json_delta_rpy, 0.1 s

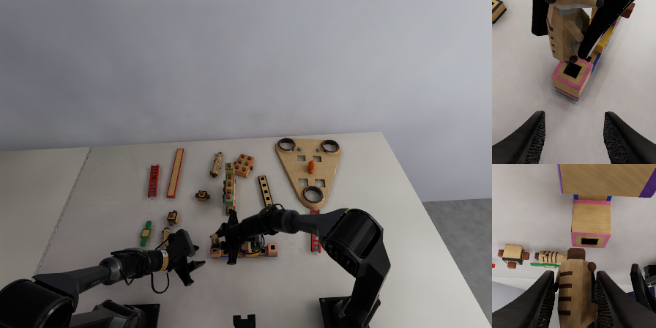R 215 68 91, 5 73 -68, -100 2 -6, 32. L 177 132 72, 30 -58 -76, -90 -44 -1, 46. Camera -96 -35 887, 62 0 -79, -3 -100 -3

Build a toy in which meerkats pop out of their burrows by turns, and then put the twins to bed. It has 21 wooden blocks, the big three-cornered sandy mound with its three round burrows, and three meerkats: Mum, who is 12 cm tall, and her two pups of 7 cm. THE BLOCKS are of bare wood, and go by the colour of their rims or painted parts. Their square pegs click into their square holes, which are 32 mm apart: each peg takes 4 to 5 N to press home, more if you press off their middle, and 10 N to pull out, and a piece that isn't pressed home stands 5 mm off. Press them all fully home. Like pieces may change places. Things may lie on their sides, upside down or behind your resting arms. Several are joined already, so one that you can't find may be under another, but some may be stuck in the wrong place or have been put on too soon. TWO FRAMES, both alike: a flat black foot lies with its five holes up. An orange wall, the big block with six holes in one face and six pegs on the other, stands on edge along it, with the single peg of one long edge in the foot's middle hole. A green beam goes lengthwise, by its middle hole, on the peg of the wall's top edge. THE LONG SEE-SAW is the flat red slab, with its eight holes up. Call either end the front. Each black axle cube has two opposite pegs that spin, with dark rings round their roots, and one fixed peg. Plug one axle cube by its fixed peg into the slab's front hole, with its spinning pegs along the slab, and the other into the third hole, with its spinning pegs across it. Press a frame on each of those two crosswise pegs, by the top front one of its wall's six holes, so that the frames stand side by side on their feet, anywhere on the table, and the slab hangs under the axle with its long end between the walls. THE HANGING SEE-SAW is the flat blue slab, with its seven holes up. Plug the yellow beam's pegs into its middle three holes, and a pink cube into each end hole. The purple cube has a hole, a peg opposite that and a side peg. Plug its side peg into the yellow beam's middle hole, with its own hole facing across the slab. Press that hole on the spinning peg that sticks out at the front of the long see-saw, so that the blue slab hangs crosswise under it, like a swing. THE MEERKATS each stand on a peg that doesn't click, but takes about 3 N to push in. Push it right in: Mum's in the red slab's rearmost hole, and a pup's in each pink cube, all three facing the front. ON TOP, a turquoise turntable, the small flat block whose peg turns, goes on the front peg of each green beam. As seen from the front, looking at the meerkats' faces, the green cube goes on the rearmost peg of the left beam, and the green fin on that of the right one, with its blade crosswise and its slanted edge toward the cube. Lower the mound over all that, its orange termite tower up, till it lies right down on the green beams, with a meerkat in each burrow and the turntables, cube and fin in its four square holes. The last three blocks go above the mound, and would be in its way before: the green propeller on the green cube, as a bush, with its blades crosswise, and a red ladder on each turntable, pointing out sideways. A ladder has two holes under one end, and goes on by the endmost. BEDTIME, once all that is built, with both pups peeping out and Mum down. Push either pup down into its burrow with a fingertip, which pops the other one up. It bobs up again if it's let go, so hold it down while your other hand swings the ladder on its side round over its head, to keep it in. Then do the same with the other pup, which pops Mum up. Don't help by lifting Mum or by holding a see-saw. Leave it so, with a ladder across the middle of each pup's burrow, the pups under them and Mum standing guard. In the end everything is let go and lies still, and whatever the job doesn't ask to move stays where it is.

{"right": {"position": {"x": -0.3, "y": 0.2, "z": 0.4}, "grip": 0.00}, "left": {"grip": 0.45}}
